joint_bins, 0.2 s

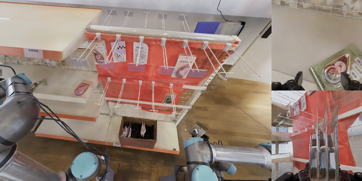R joints -1 -8 118 81 48 -184, 311 -414 558, 67 72 15, 74 -67 -6, 49. L joints 144 -71 89 -137 -111 213, 392 905 840, 56 15 -82, 26 -96 0, 78. Camera -66 57 1478, 64 4 -77, 10 -99 3

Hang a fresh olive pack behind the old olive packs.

128 128 128 128 128 128 101 133 143 101 172 112 189 228
